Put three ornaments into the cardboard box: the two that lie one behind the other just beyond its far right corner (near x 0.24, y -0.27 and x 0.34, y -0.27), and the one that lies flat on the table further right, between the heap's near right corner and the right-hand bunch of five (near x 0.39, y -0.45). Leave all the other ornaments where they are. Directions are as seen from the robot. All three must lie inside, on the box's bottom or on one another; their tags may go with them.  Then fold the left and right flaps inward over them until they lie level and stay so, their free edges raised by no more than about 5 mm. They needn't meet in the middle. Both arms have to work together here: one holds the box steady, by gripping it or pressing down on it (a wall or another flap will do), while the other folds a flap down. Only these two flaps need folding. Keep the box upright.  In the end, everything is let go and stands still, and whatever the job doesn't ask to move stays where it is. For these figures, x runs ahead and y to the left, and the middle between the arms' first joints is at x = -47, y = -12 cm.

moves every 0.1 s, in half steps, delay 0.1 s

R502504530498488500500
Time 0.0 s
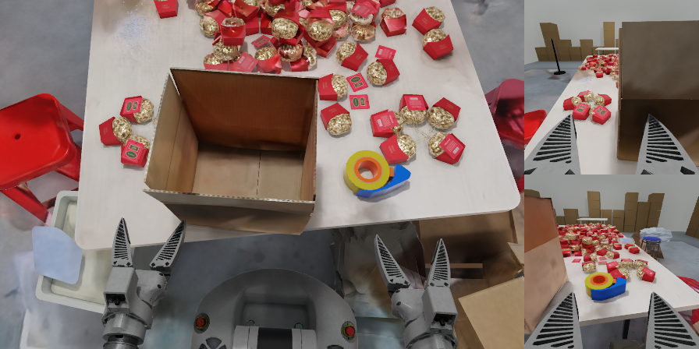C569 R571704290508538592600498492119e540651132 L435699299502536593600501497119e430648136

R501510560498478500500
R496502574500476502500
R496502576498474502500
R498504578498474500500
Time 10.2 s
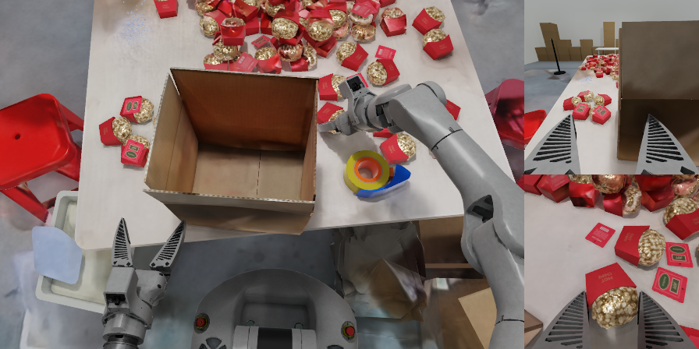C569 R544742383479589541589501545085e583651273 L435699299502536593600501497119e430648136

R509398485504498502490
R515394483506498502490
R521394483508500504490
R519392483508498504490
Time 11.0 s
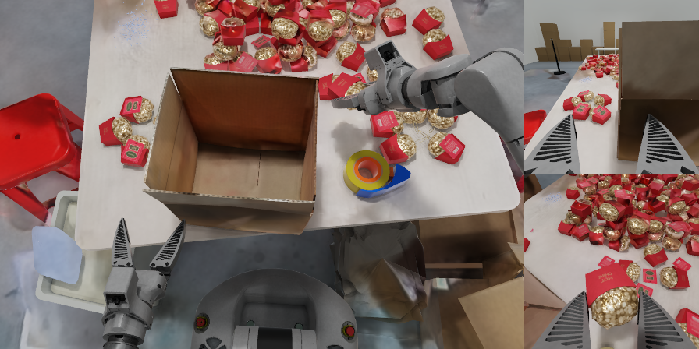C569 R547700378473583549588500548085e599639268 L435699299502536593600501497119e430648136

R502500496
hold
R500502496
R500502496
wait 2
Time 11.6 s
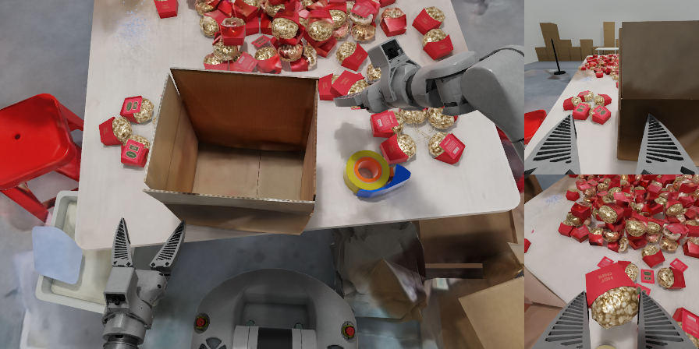C569 R548699377473583549588500548085e601638267 L435699299502536593600501497119e430648136

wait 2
R501452490504498502490
R503406482508498506490
R507384484512498505490
R509388480510498503490
R497388474510498503490e529444484
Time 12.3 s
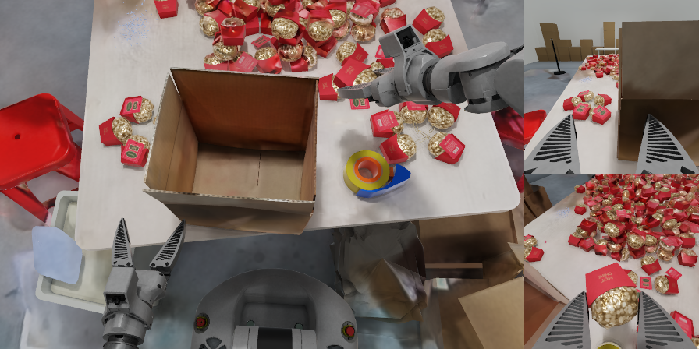C569 R547681373469579553587501549085e605633265 L435699299502536593600501497119e430648136

R489388473510498503490e527440485
R473384473510498503490
R454394466508498502490
R446426465504496500490
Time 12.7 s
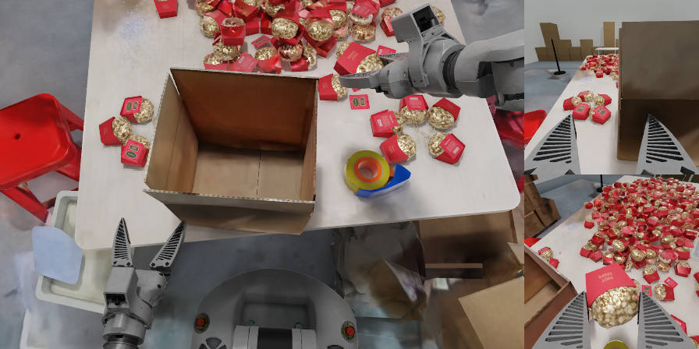C569 R542660366466576556586501551085e609623263 L435699299502536593600501497119e430648136

R446452471e500452502
R446462471500496498490e498450502
R465454488
R459472486500498498490
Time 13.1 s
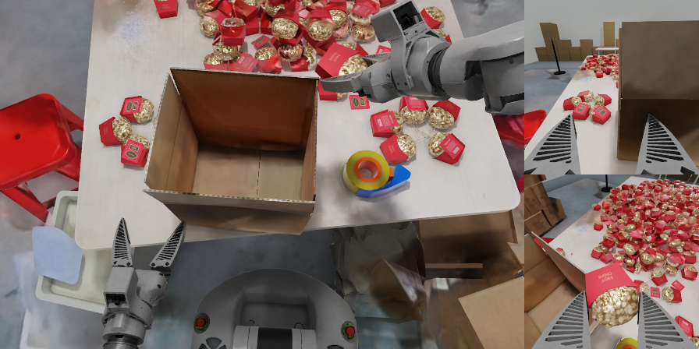C569 R532652359465576554585500553084e608615264 L435699299502536593600501497119e430648136

R445490475496498496490
R432486472496496496490
R453488482e490456505
R455498482496498496490e486452505
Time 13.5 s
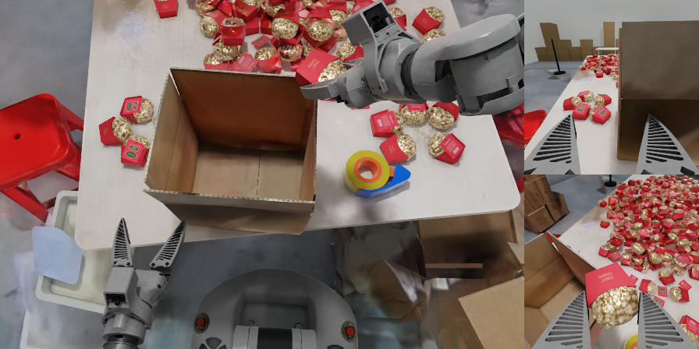C569 R522651353466580550583500555084e604609267 L435699299502536593600501497119e430648136

R445494481496498494490
R433500476494496494490
R453502484494498496490
R459516484492498494490e472456507
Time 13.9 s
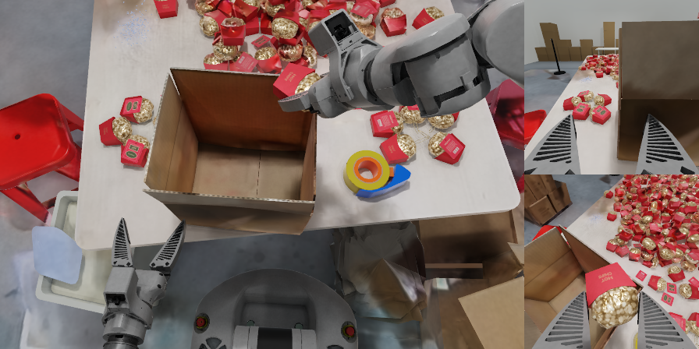C569 R512652348469583545582500557084e599602270 L435699299502536593600501497119e430648136

R453532478490498493490e464450510
R441520477492496492490
R457512486494498496490
R467530488492498494490
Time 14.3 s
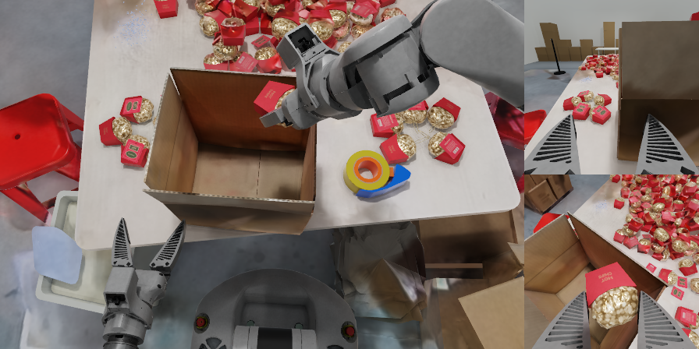C569 R503659343472588538581500558084e592595273 L435699299502536593600501497119e430648136

R467550484489498491490e455472514
R463560478485496489490e445470515
R467524490494498494490
R477536489494498494490
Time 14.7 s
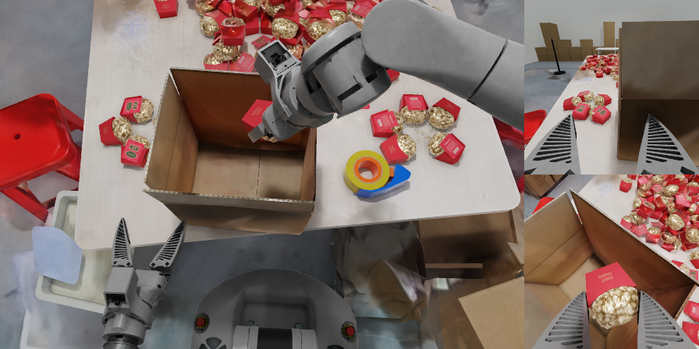C569 R497668339477593530580500560084e583591276 L435699299502536593600501497119e430648136

R481558487490498493490
R479574481485498491490e447506519
R483554483488498493490e459496512
R485542489492498494490
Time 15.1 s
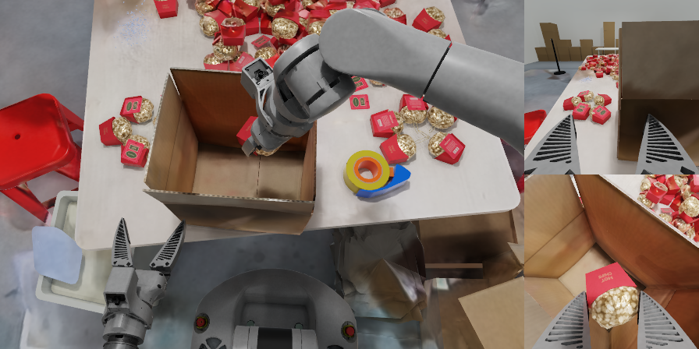C569 R494679336482596523580500560084e576593279 L435699299502536593600501497119e430648136

R491558486492498492490
R493576478488498493490
R493556484492498494490
R499556488494500494490
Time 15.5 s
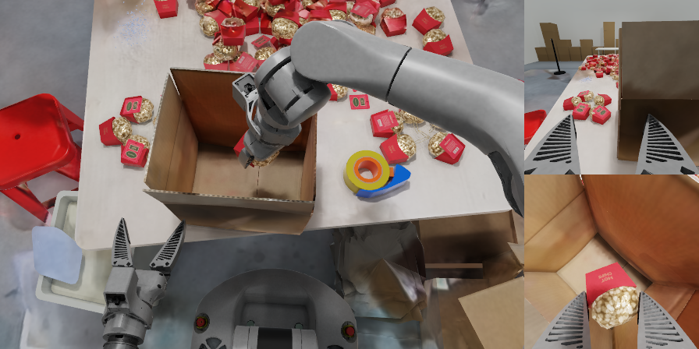C569 R493689333487598517579500561084e569596282 L435699299502536593600501497119e430648136

R505568486492500494490
R505578488492500494490
R501556490494500496490
R505554488494498496490
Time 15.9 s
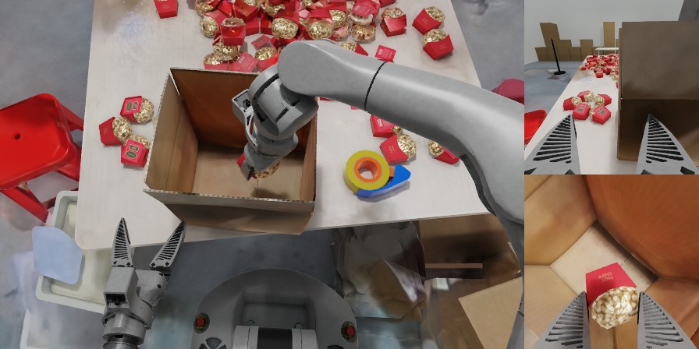C569 R493701331490599512579500561084e566602284 L435699299502536593600501497119e430648136

R509566487494498496490
R513578481492500494490
R507552488
R505550490496500498490
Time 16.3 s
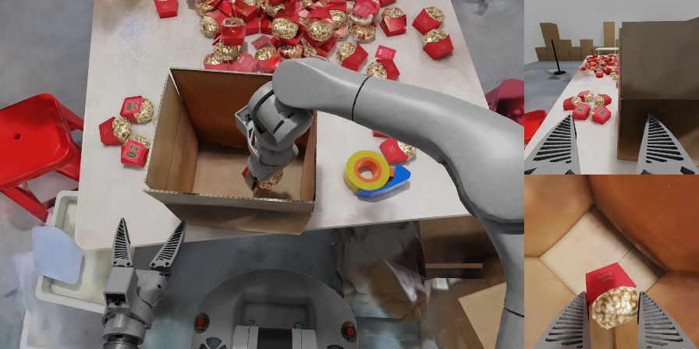C569 R496713329494599508579500562084e564609285 L435699299502536593600501497119e430648136

R510564491496500498490
R509562489496500498490
R505560490496500498490
R505566490496500496490
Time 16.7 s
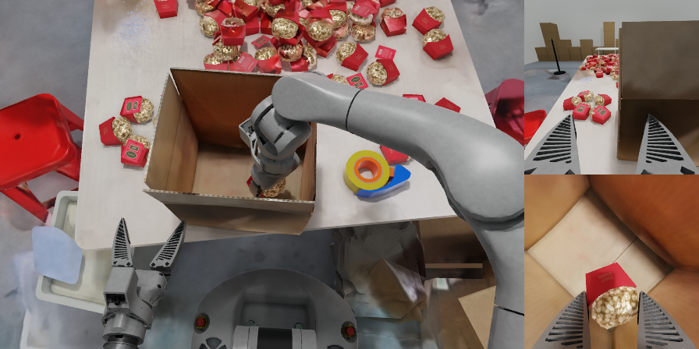C569 R498723327496600506578500562084e564615285 L435699299502536593600501497119e430648136

R504564492
R498556494
R498534496498500502518
R498514498498500502518
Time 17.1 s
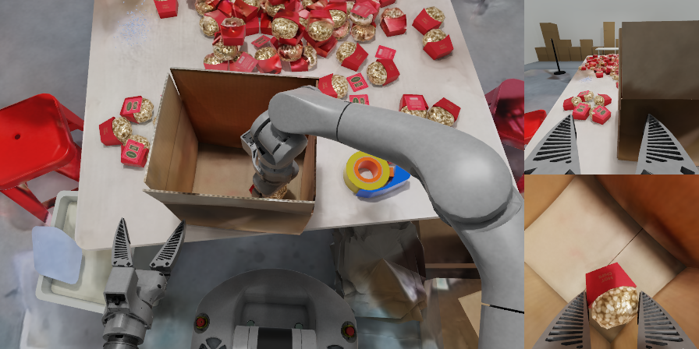C569 R499733326497600504578500562084e562621285 L435699299502536593600501497119e430648136

R500504500500502500517
R500504500
R498504500
R498504502
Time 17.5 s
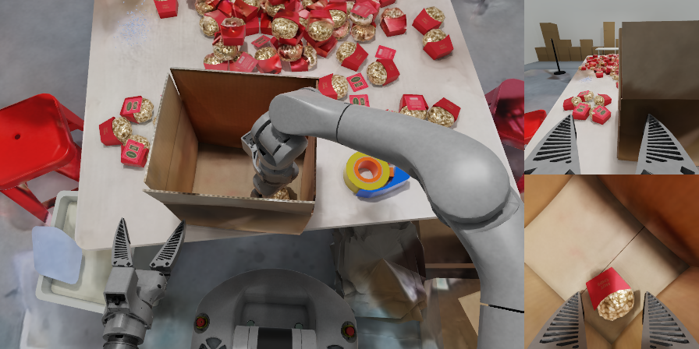C569 R499734326497600503578500562101e562621285 L435699299502536593600501497119e430648136

hold
R490456507504502504500
R483408513506502506500
R479378525510502505500
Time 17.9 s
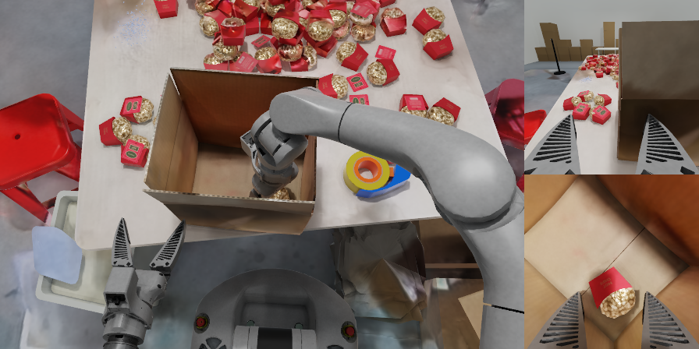C569 R497730325495600504579501561101e563619285 L435699299502536593600501497119e430648136

R483376525510502505500
R483376523510504507500
R487378525512504505500
R491378528514504507500
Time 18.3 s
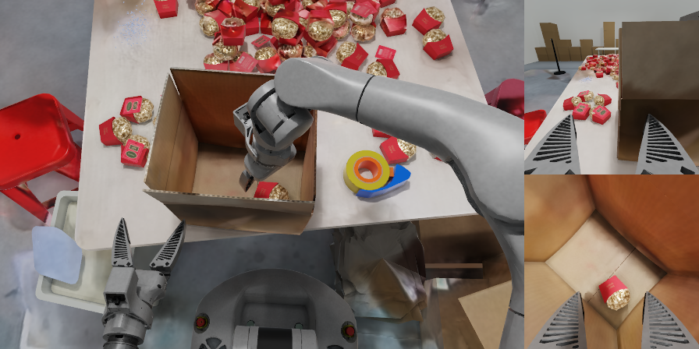C569 R493706329491599510580501560101e566605284 L435699299502536593600501497119e430648136

R494376530515504509500
R502376534517506509500
R506376536519506511500
R514378539521508513500
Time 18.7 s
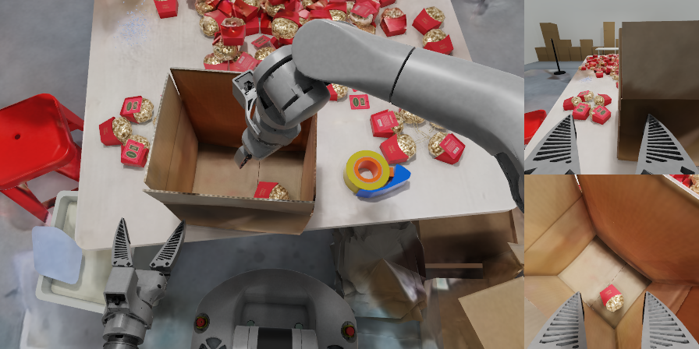C569 R492683335485597521582500557101e572592280 L435699299502536593600501497119e430648136

R522382543521508513500e552440459
R533388552523508515500e556454459
R543394562525510515500
R528436537515506509500
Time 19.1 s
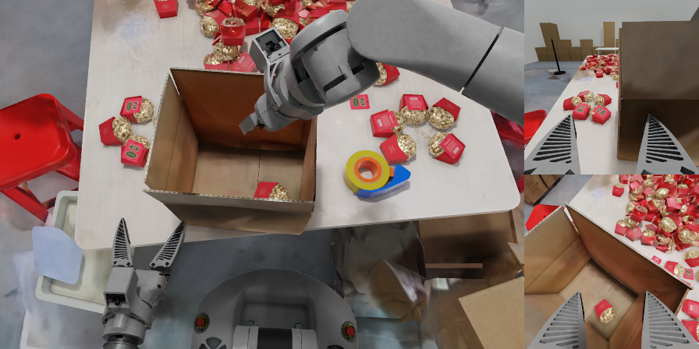C569 R498661344478591535585500553101e581583273 L435699299502536593600501497119e430648136

R509474512506502504500
R498492500
R498492502
R498494504
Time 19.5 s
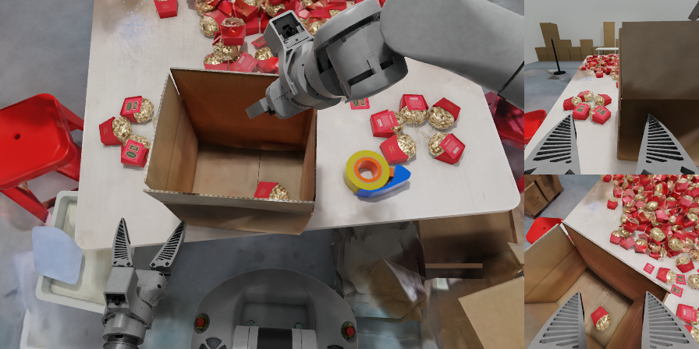C569 R500657347476589539586500551101e586582271 L435699299502536593600501497119e430648136

R498494504
R498494502
R500496502
hold
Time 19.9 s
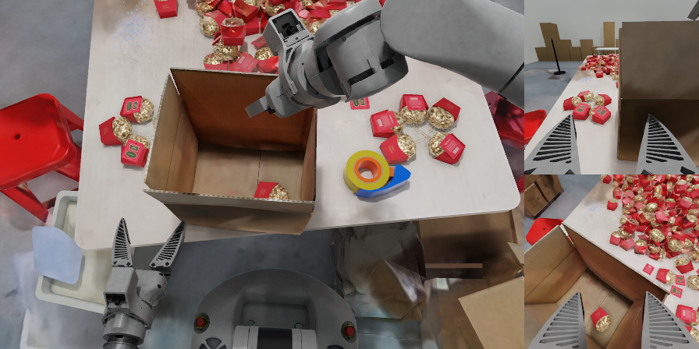C569 R500656347476589540586500551101e586582271 L435699299502536593600501497119e430648136

hold
hold
R517486521506502502519
R532474542510504505519
R539470550513506509510
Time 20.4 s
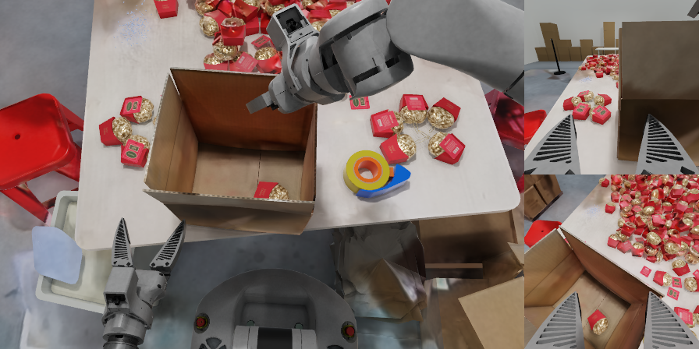C569 R502654350476587543586499550114e587582270 L435699299502536593600501497119e430648136

R526484533506504506500
R528496531504504506500
R538500544508504506500
R547504552508506506500
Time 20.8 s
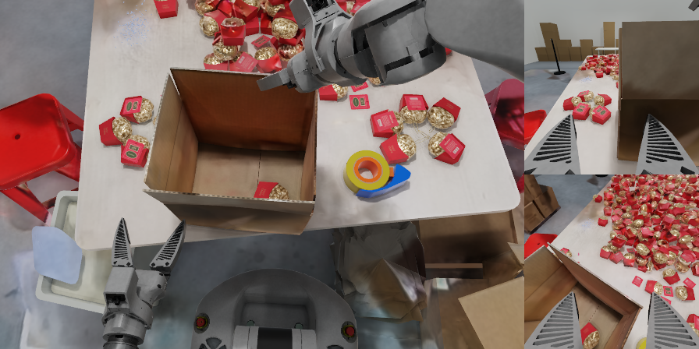C569 R509649360474582550588499548119e592585269 L435699299502536593600501497119e430648136

R530506532504504506500
R530514532504506506500e518534503
R538522544506506504500
R551534547504508504500
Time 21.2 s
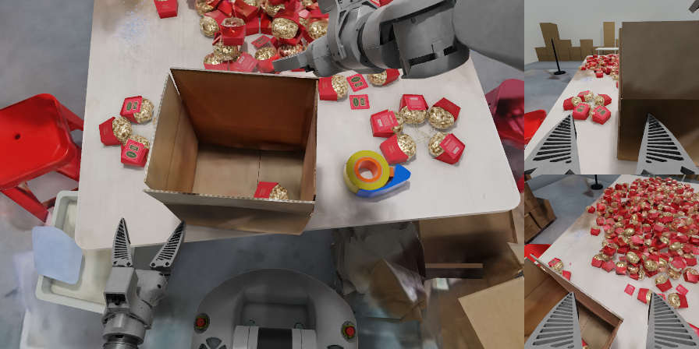C569 R516649369473578556590499544119e596590268 L435699299502536593600501497119e430648136

R530524528502506504500
R529532526500506504500
R536544534502506502500
R544552540502508502500
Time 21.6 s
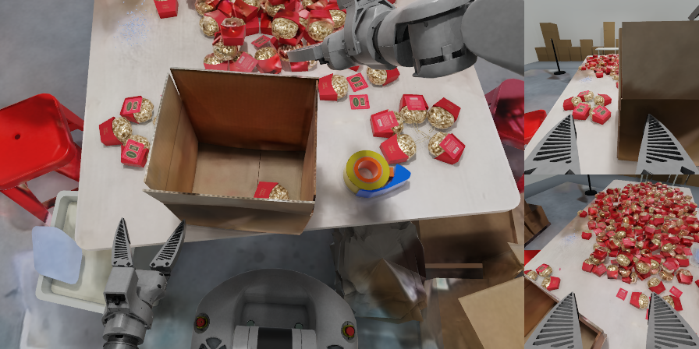C569 R523653377474576560592499540119e599595268 L435699299502536593600501497119e430648136

R527540525500506502500
R527546521498506502500
R531558526498506502500
R538568528498508500500e504548508
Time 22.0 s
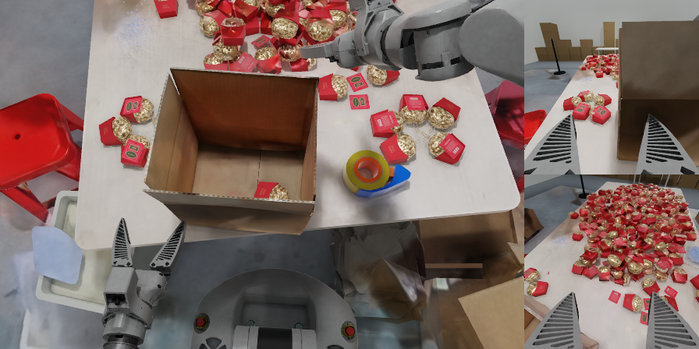C569 R530661383476574563593499536119e601600268 L435699299502536593600501497119e430648136

R525550517498506500500e502538506
R523560511496508500500
R527566519498510500500
R529576520498510500500
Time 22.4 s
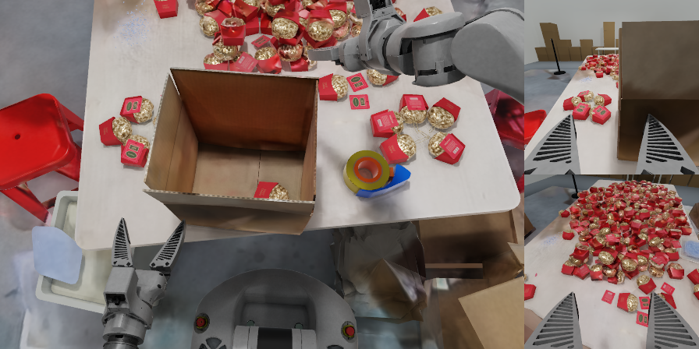C569 R535670388479574564595500531119e601607269 L435699299502536593600501497119e430648136

R519556511498506500500
R515560509498506500500
R517570513498508500500
R521584513496510498500
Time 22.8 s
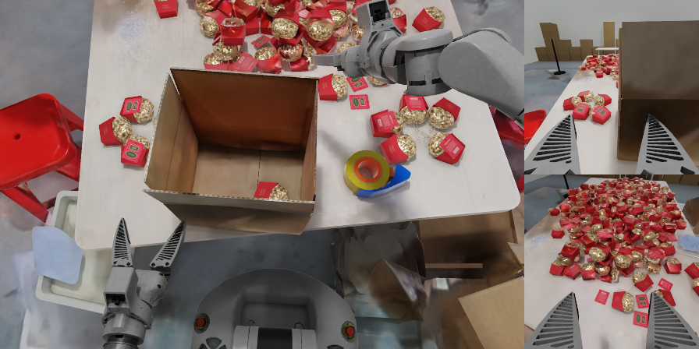C569 R539681392482574565597500526119e601612270 L435699299502536593600501497119e430648136

R514560507496506498500e492540506
R508560504496506500500e492544506
R512582499496510500500
R512590503496512498500
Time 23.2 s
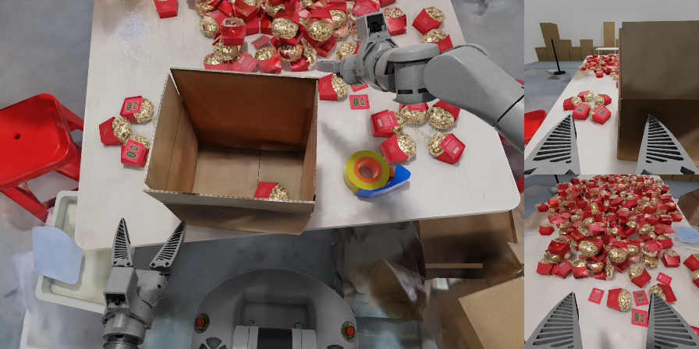C569 R542692395486575565598500520119e599619272 L435699299502536593600501497119e430648136

R506564502496508498500
R504562500496506500500
R506574502498508500500
R508584500496510498500
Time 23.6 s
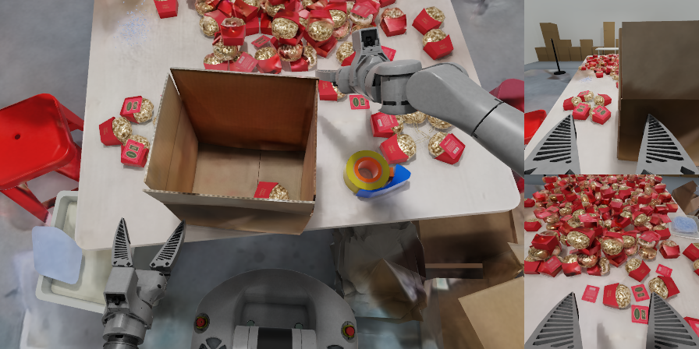C569 R544704397491575565599500514119e596626273 L435699299502536593600501497119e430648136

R504564498496508498500
R502554498496506500500e484540503
R502552498498506500500e486540501
R505560490496504498500
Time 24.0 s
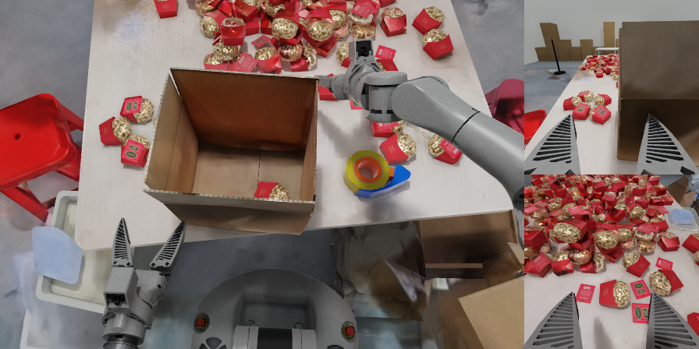C569 R545713399494575565600500508119e593632274 L435699299502536593600501497119e430648136

R502544494496504500500
R502534496
R500530496498502500500
R500526496
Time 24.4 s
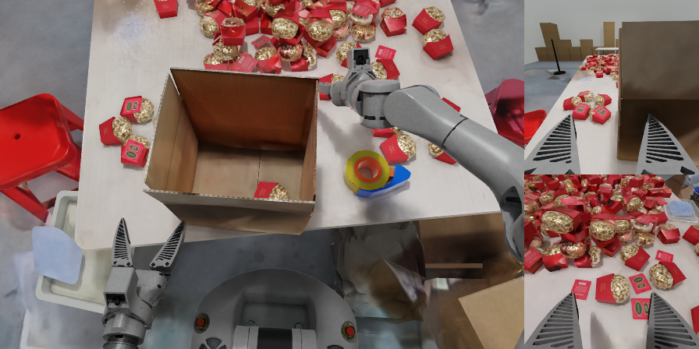C569 R546720399496576565600500506119e591636274 L435699299502536593600501497119e430648136

R500522496498502500500
R500522494
R500522494
R500522494
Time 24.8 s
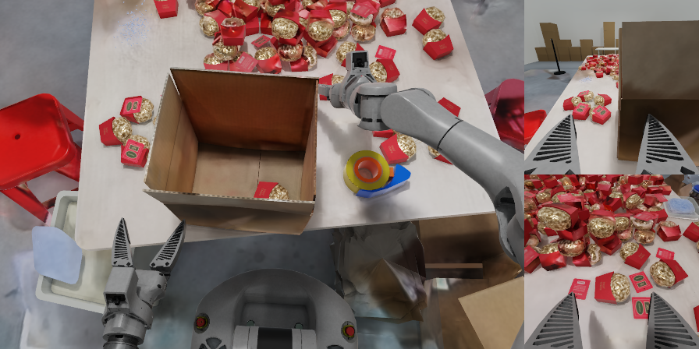C569 R546722399497576565600500504119e590637274 L435699299502536593600501497119e430648136

R500520496498502500500
R500516496
R500512494
R500510494
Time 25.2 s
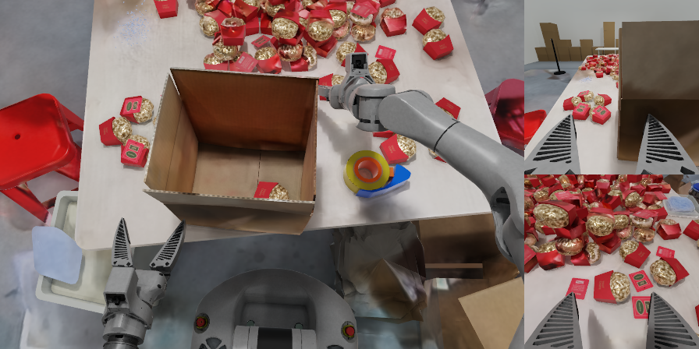C569 R546724399498576565600500504119e590638274 L435699299502536593600501497119e430648136

R500510494
R500510494
R500510494
R500508494
R500504496
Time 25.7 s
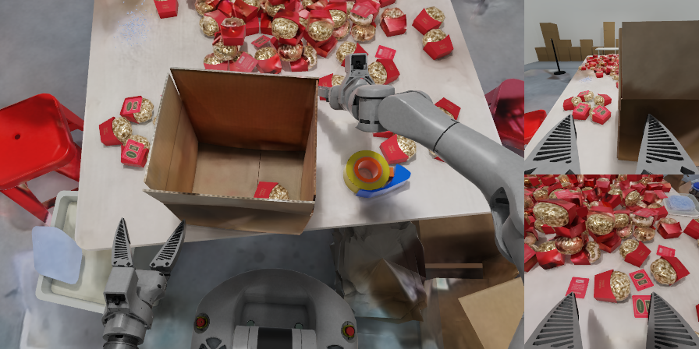C569 R546725399498577564600500504119e589638274 L435699299502536593600501497119e430648136

hold
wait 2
R497524516
R496548536
R492546532
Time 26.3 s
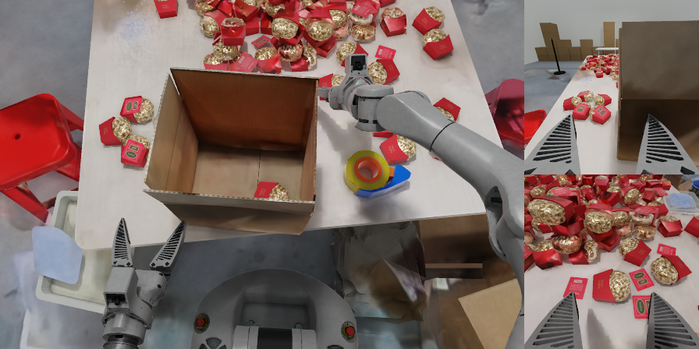C569 R546728401498577564600500503119e587640275 L435699299502536593600501497119e430648136

R491544528
R492550532502498498500
R491552526
R489546523
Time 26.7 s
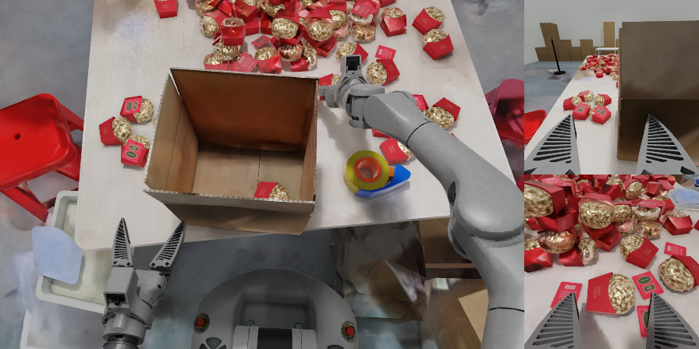C569 R546737408498576565600500503119e575646278 L435699299502536593600501497119e430648136

R493526514
R492514502
R496506498498498498460
R498504498498498498460
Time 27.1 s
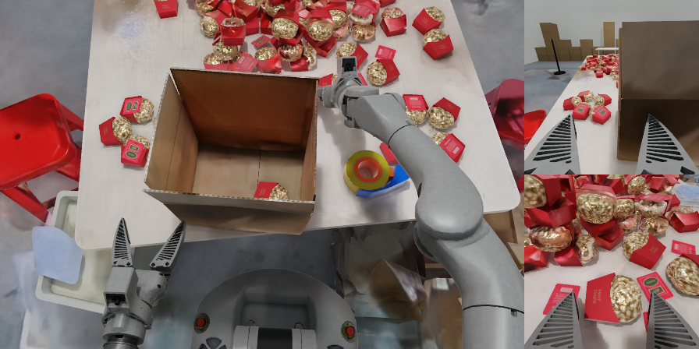C569 R545742411498576565600500503109e565650278 L435699299502536593600501497119e430648136

R498502498500498500460
R500502498500500500460
R500502498500500500460
R500502498498500500460
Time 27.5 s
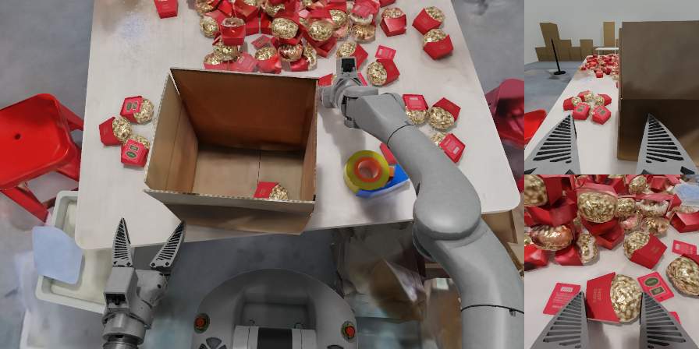C569 R545742411498576565600500504091e565649278 L435699299502536593600501497119e430648136

R499462490
R497422480500498500490
R505388484504494500490
R511380483504490502490e589454485
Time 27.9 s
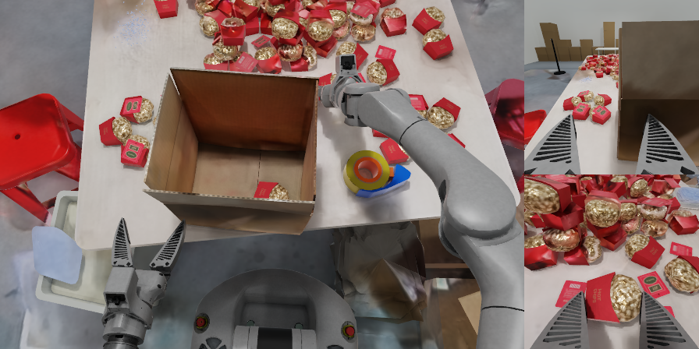C569 R543734407497577564600499505091e575644278 L435699299502536593600501497119e430648136

R509378478504488502490e579460480
R518392469504488498490
R510384469504486500490
R507374472504486502490
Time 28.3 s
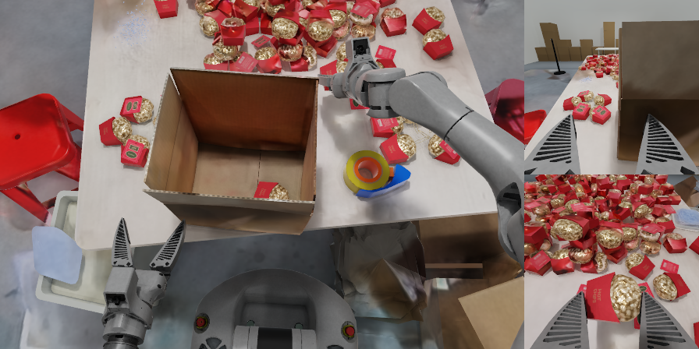C569 R543712401491576565599500514091e591635274 L435699299502536593600501497119e430648136

R504374468506486500490
R500374466506486500490e541462478
R503420482504492500490e519482489
R510480493
